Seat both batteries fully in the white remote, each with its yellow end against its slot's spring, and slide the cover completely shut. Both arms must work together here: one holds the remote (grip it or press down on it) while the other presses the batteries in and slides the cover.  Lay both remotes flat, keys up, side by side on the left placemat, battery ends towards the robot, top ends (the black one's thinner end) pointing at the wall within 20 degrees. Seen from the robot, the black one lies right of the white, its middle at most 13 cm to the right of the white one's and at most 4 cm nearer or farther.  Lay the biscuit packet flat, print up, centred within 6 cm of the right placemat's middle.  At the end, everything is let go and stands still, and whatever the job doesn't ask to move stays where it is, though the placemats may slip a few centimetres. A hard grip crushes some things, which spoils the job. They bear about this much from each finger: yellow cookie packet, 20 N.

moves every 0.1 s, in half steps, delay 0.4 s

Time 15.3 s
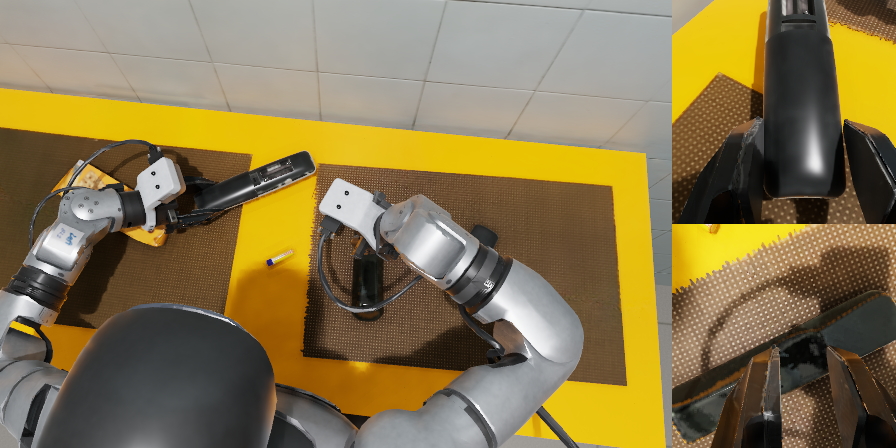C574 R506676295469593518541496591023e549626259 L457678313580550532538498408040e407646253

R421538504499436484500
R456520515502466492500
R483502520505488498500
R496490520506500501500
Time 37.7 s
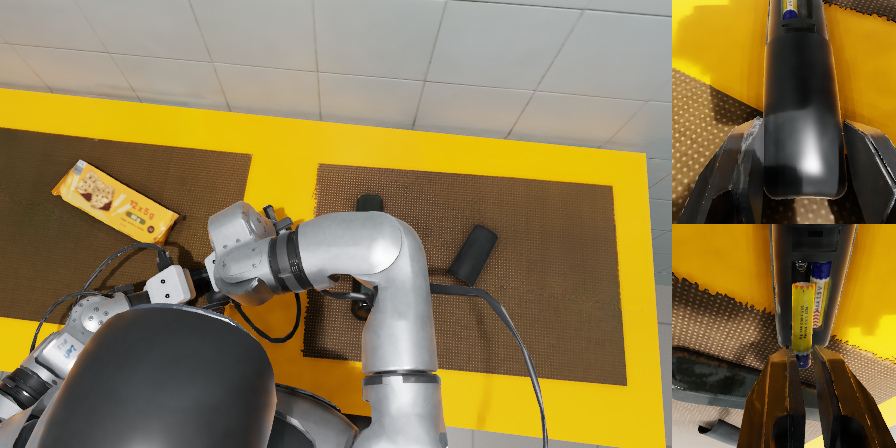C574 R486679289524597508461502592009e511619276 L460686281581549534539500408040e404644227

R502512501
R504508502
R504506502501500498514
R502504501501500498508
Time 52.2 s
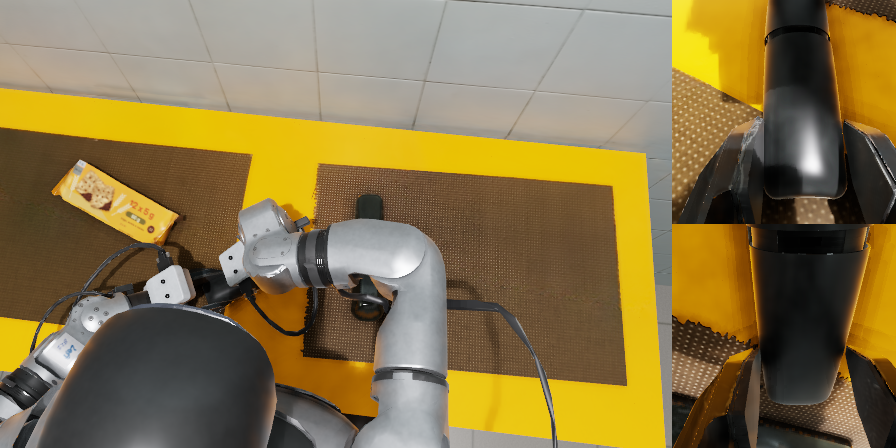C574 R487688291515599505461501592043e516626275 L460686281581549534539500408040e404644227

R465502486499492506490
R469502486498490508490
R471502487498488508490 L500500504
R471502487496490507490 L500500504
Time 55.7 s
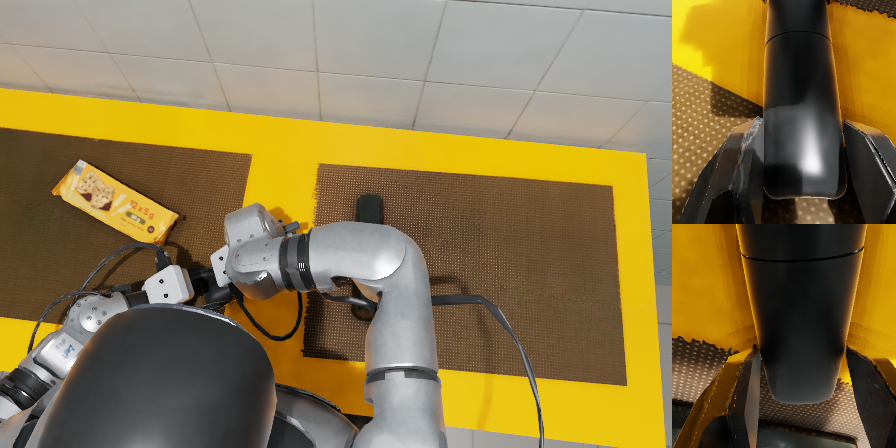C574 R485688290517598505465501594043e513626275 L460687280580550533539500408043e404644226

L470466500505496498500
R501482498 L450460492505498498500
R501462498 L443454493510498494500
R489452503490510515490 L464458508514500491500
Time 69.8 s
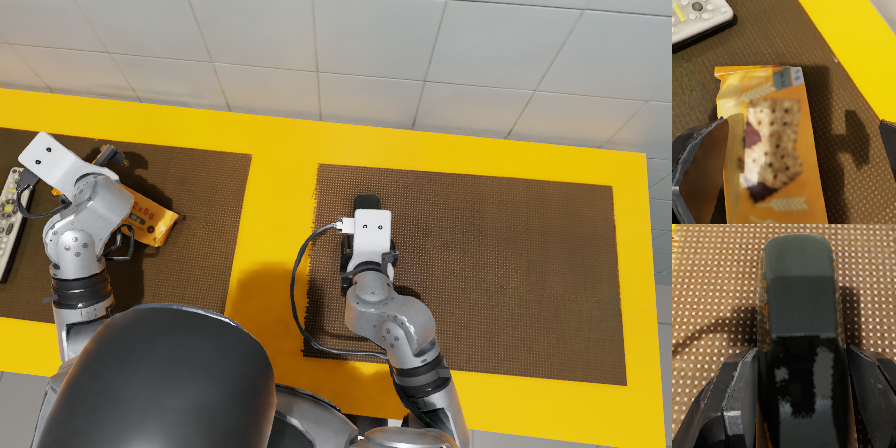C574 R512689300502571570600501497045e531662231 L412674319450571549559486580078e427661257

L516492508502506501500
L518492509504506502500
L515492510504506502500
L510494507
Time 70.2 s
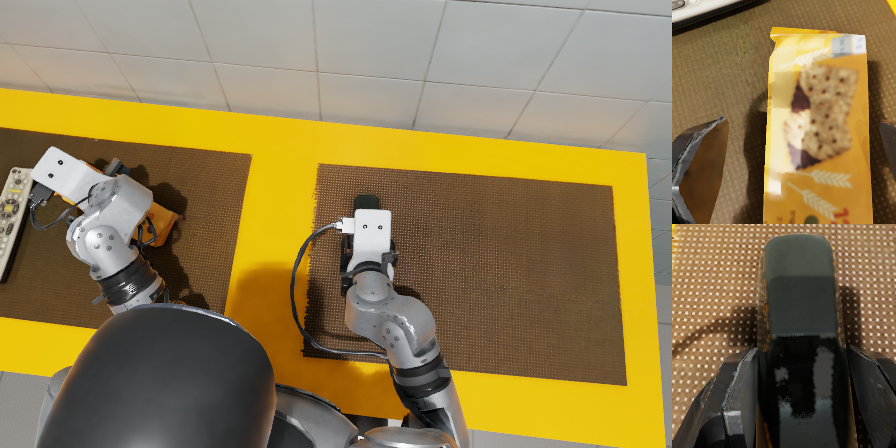C574 R512689300502571570600501497045e531662231 L408676312439573531546500589078e445663261

L505498503
L504498502
hold
hold
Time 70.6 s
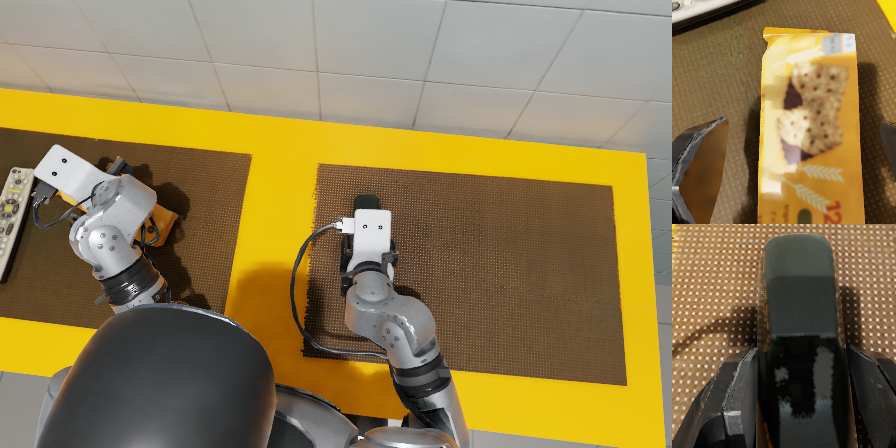C574 R512689300502571570600501497045e531662231 L410676313439572533548500588078e446663261

hold
L508512502
L513524505
L508536502
L501542498
L497544496e517506484
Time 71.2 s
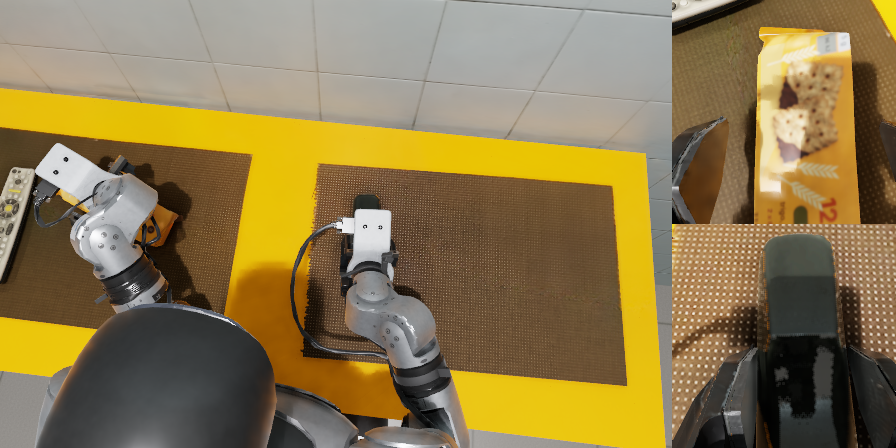C574 R512689300502571570600501497045e531662231 L410675313439572534549500587078e446663261

L497544496e521506486
L494534495
L488520496
L494514495
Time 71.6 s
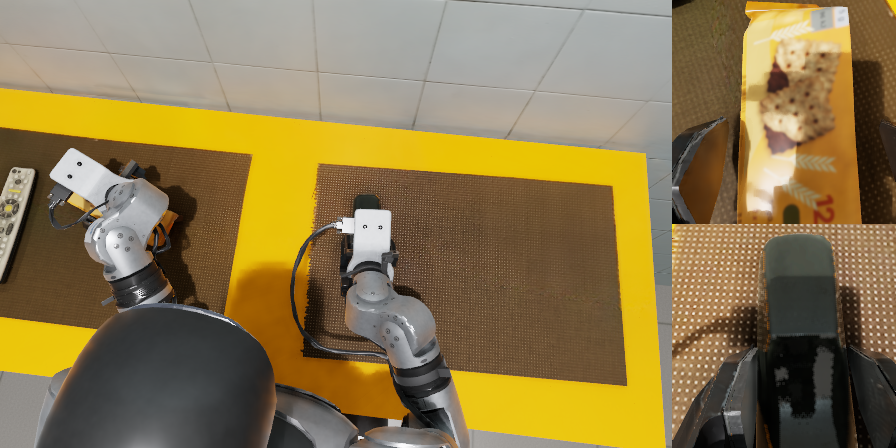C574 R512689300502571570600501497045e531662231 L412681314440572535549499587078e446664258

L496510495
L497506496499502502495
L496504495499500502495
L496504495499500502492
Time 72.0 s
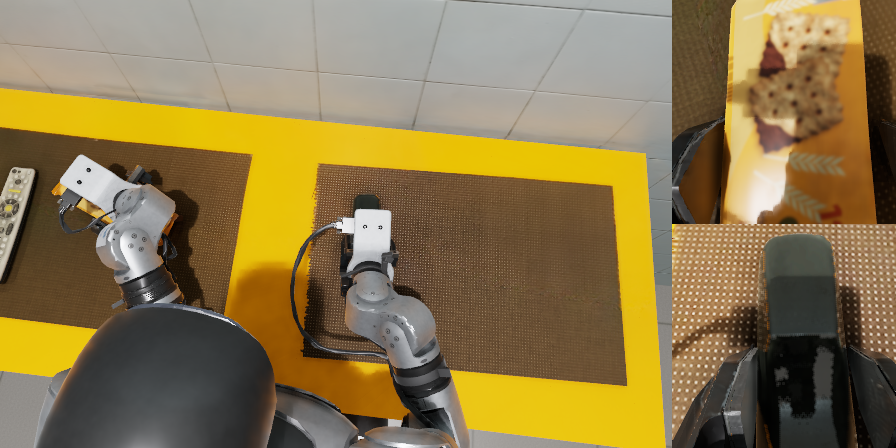C574 R512689300502571570600501497045e531662231 L412686314440572535549499587078e449664257

L496502495499500502492
L496502495499500502492
L496500498500500500492e508498502
L498500499500500500492e507498504
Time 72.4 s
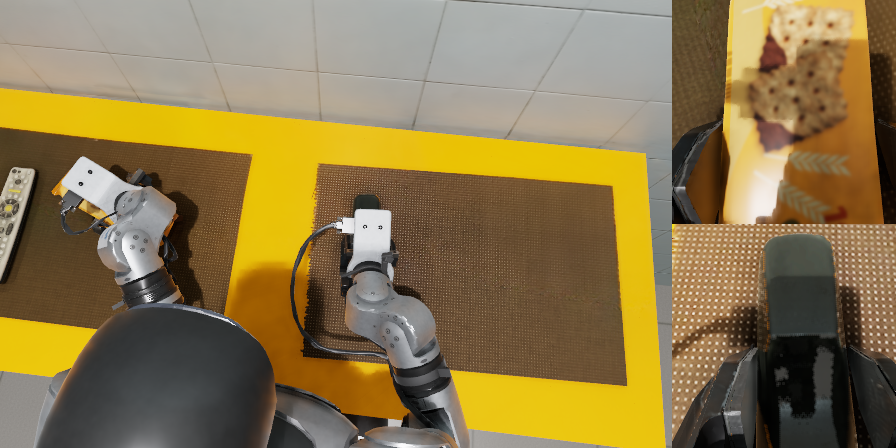C574 R512689300502571570600501497045e531662231 L412687314440572535549499587072e449665256

L498500499500498500492
L500500500500500500492
L502500501500500500492
L502500501500500500492
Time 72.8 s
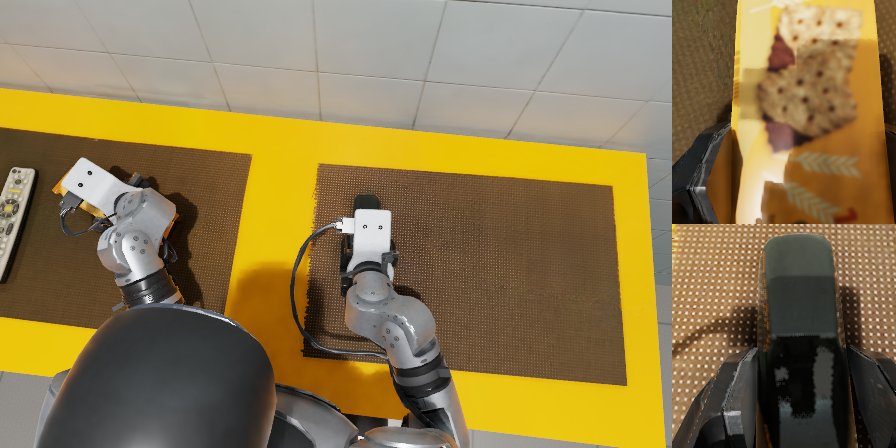C574 R512689300502571570600501497045e531662231 L412687313439572535550500587063e449665256

L502500501500500500495
L502500501500500500495
L502500501500500500506
hold
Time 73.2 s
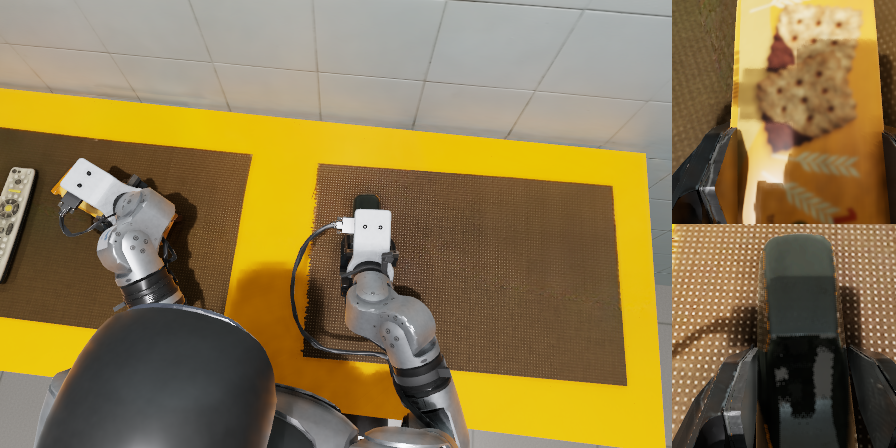C574 R512689300502571570600501497045e531662231 L412687313439572534549500587058e449665256

hold
hold
R500484500 L500484500
R500470500 L500470500
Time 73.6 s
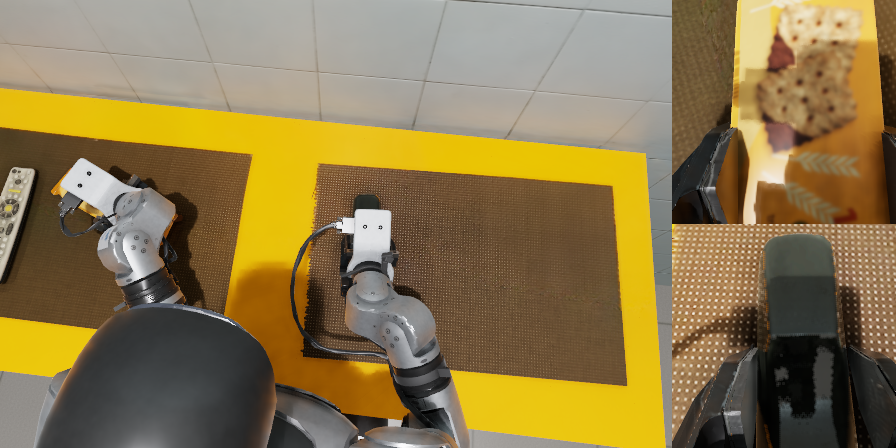C574 R512689300502571570600501497045e531662231 L412687313439571534549500587058e449665256

R528450508511502501490 L500458500
R549432519524500506490 L500458500
R584410529536500510490 L509468496501524498500
R600398533541500513490 L518480491500546500500
R613386535543500513490 L536482487500574500500
R615382536543498513490 L552480487502592501500
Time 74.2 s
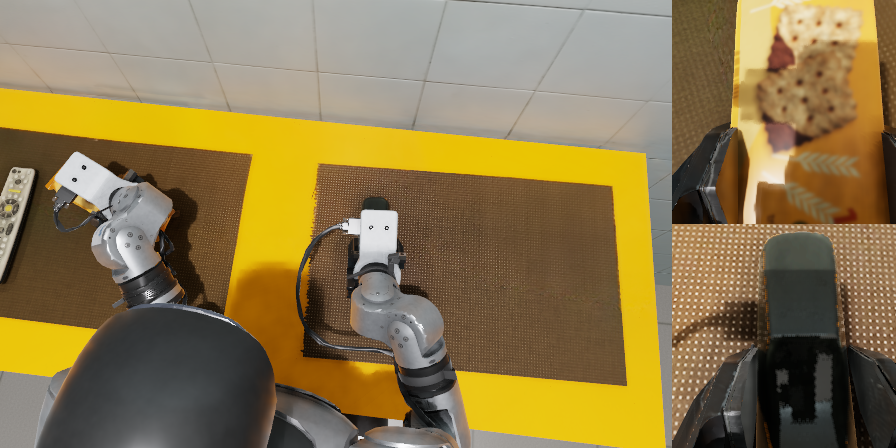C574 R517687299506572569600496495045e533661230 L412682314439571534549500587058e450664258

R621380532535496514490 L575480483502602501500
R627382529531496514490 L595482482503606499500
R628380522524494515490e546434506 L628488484501610494500
R632382515518492516490 L630492476498606495500
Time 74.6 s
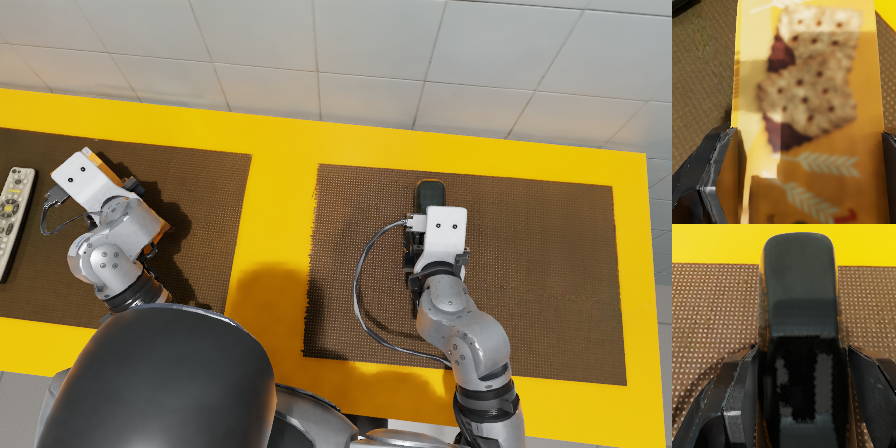C574 R537674301505561579600500494045e545653224 L415678312451571550572501570058e446664256

R636386508508490515490 L640494470497604496500
R637390502500488518490 L643498465496602495500
R619404497492488519490 L647502462495598497500
R603428489484488517490 L639504464497592501500
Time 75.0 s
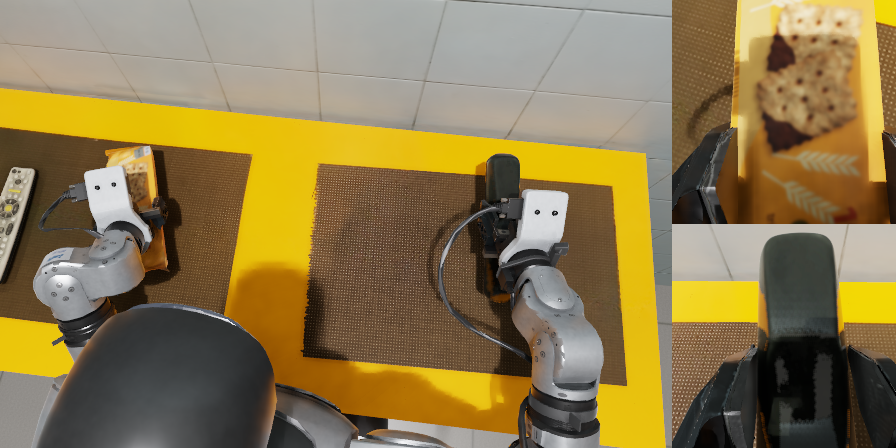C574 R559659303497554584600508498045e555640223 L430675310487570570599504514058e429664249

R563470483485492510490 L640508465497586501500
R539514473482500504490 L638512466496582503500
R513516480491498500490 L636512470497570501500
R499486502505496498490 L632516472496558503500e543470572
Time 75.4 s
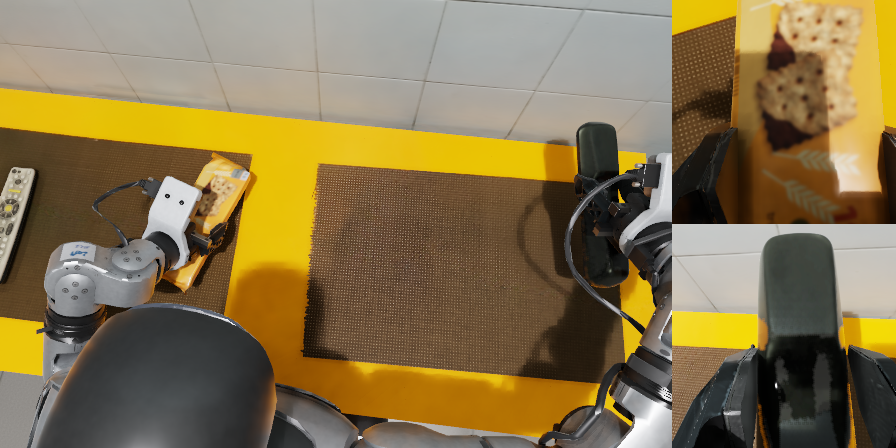C574 R580641305485554583598518506045e561621231 L457674304533571562587502451058e421659252

R495478509510496498490 L636516474496536500500e576490558
R493476510510494498490 L636516477496520500500
R493476510510496498490 L636518477496506498500
R496482507507498499490 L628516488
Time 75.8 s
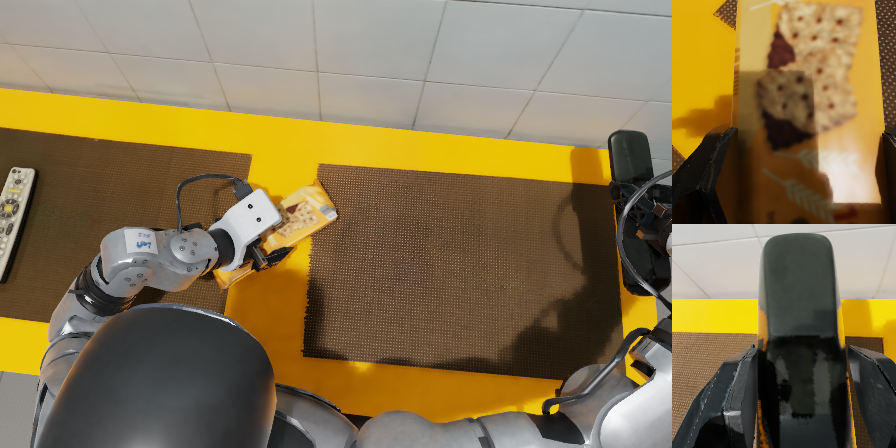C574 R588642302484562577598522503045e560615239 L484675298558572538552502415058e425655264

R498490504 L631514492
L631514497500494500500
L630518498500494500500
L631518497498494499500
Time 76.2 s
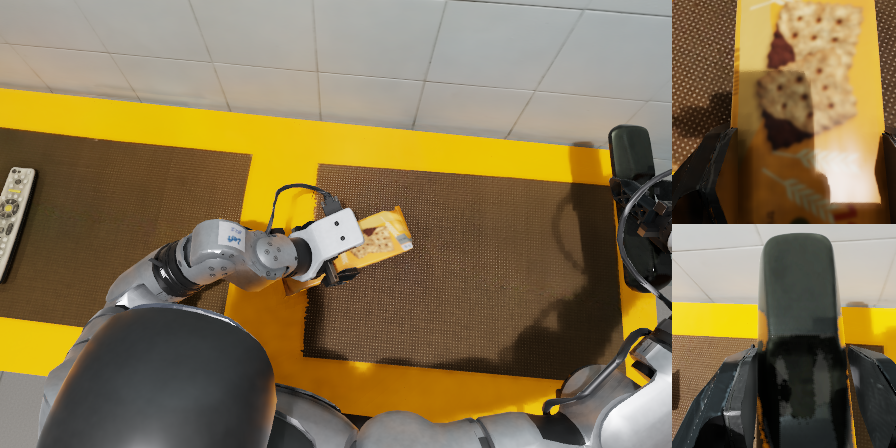C574 R587640303483560578598521506045e560615239 L510678291564572525537500407058e443654272

L614518499496494498500
L596518503496492498500
L551514511498492499500
L518510509498492499500
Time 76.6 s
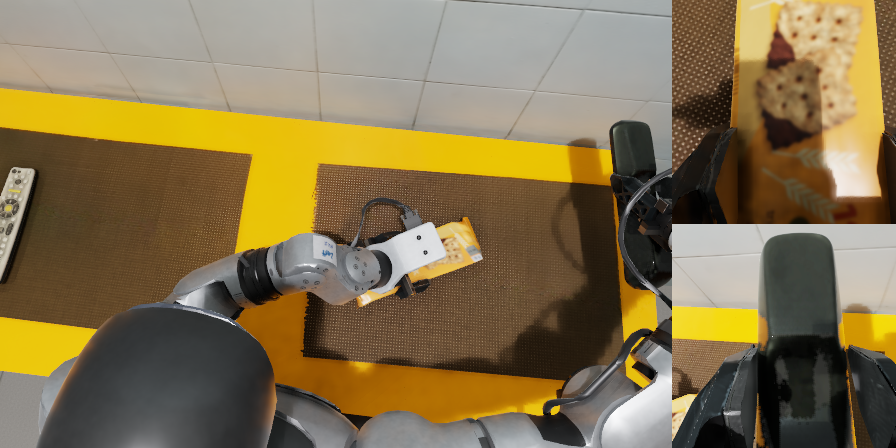C574 R587639303482558579598521506045e560615239 L535680288564572526536502407058e464650270

L500502509496494498500
L504496502496498495500
L504496502
L504494500
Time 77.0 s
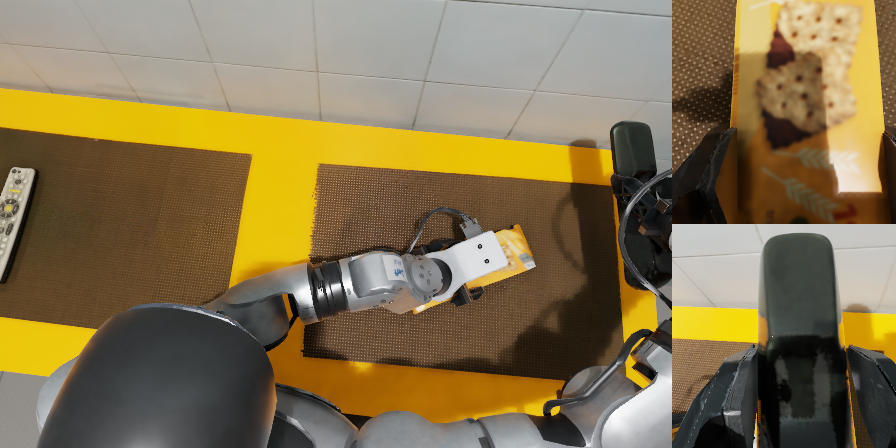C574 R587639303483558579598521506045e560615239 L551682287564572527537502407058e478641265

L503494499
L503496499
L502498496
hold
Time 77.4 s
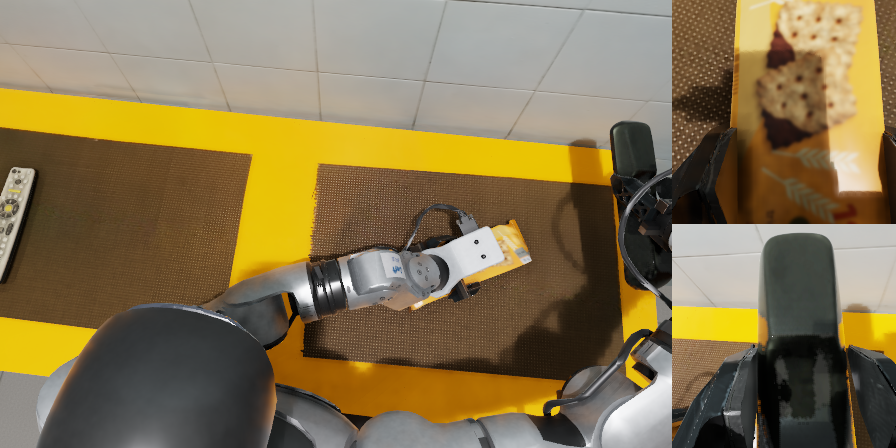C574 R587639303483558579598521506045e560615239 L550682288564572527538502407058e478641266

hold
hold
hold
L501510498
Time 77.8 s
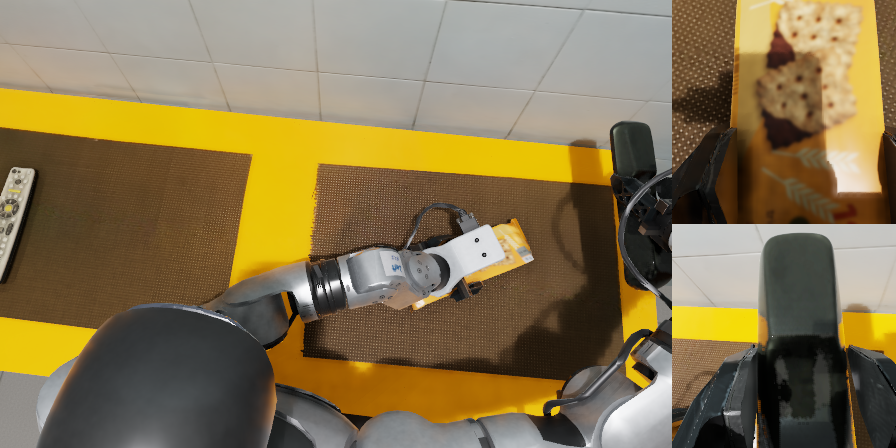C574 R587639303483558579598521506045e560615239 L551682288565571527538500408058e478641265

L501518498
L500524500
L500522500
L502516501
L502510501
L500506500502500501522
L500502500502500501522
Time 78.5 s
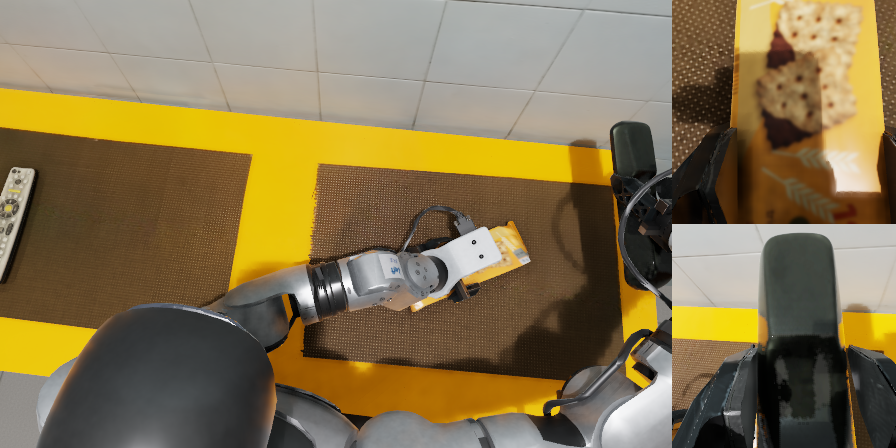C574 R587639303483558579598521506045e560615239 L550685288564572527539499408058e478641265

L501502498502500501513
hold
hold
hold
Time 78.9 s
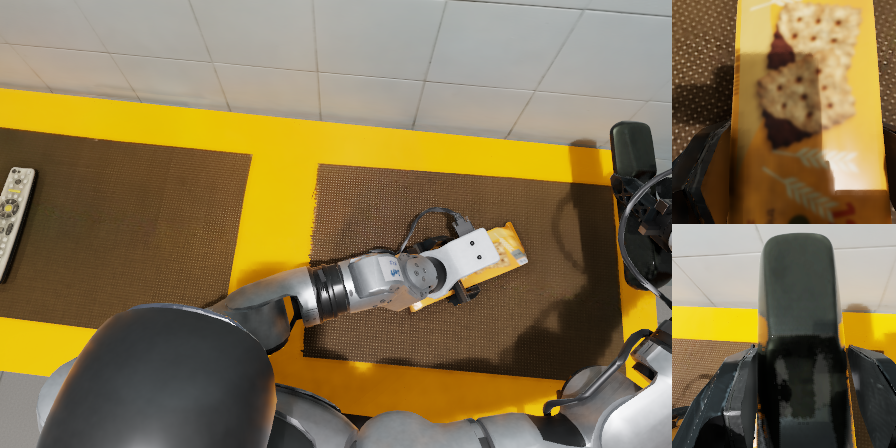C574 R587639303483558579598521506045e560615239 L550686288565572527539499408072e479642264

hold
hold
hold
R463498501505492516490 L495458497
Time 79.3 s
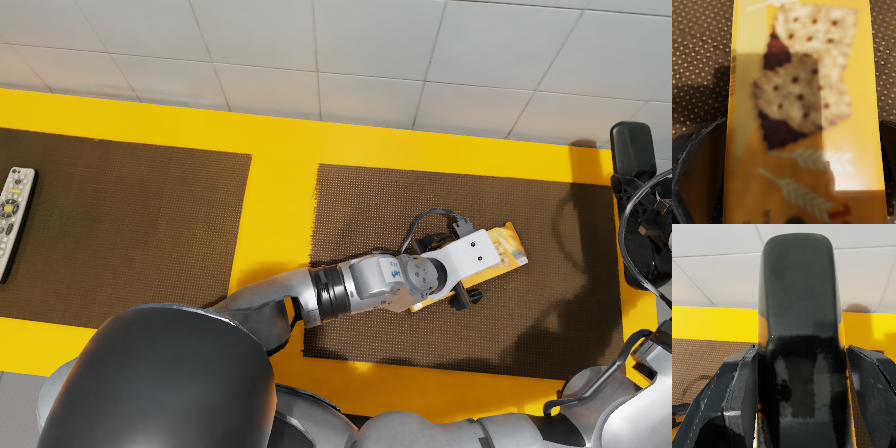C574 R587639303483558579598521506045e560615239 L551686288565572527539499408079e479641264

R428496503509484534490 L491418495
R380488509519472555490 L469408495493496478500
R355478514526468566490 L445426501492490460500
R337478514528464576490 L415424507489482435495
R334462514532464576490 L410398504493480419495
R339460510532464576490 L401384509492478408494
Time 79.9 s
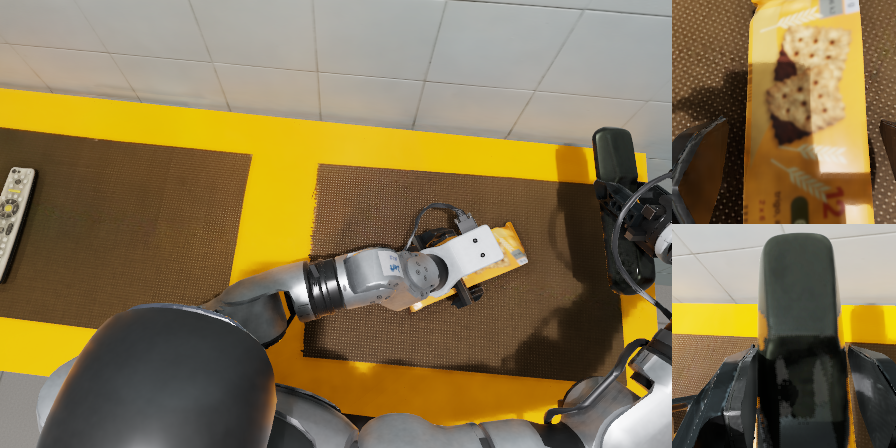C574 R580640302472555579594532511045e560617236 L549679288565571528540500408079e475643266

R343462506531466575490 L401374511494478404500
R344464504531466575490 L394376517494476404500e401542400
R347466503529466574490e429606532 L390378521494474404500e427528389
R351470500529466574490e412598537 L380386530496470410500
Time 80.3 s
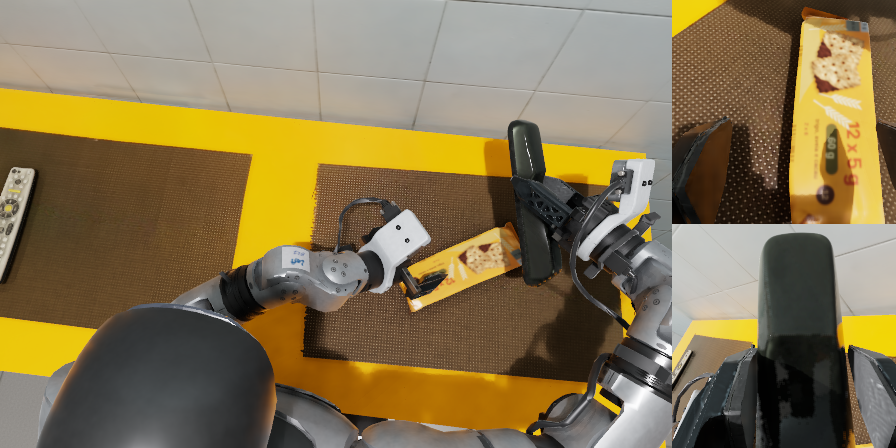C574 R552640304439524575567566534045e559629233 L532671290581549534548478415074e454659263

R352474501528466571490 L378394530497470412500
R369480499525470560490 L391408522495476420500
R383484499521472550490 L404420519495478432500
R428492498513482527490 L443448510497488458500
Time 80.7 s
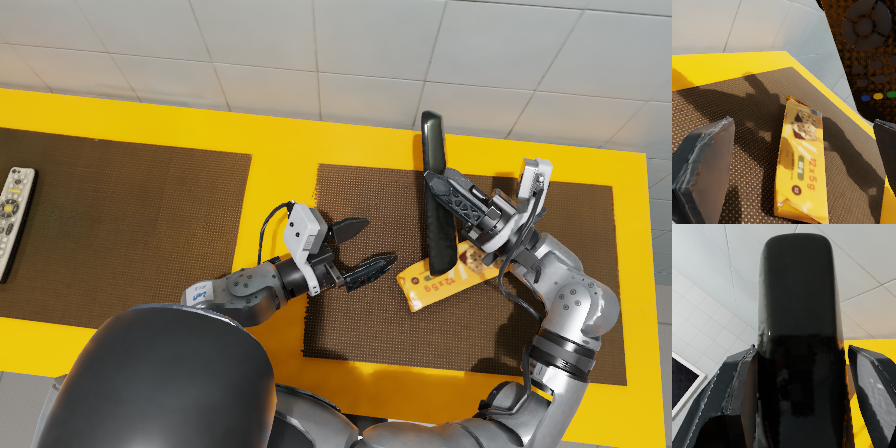C574 R524636305424479561522581555045e550647236 L512655292589504545540446426072e437667246

R462498498505490512490 L474474502500496479500
R484498496503496504490 L493492496499502493500
R487494495503496504490 L497498496
R487494495503494504490 L498500495
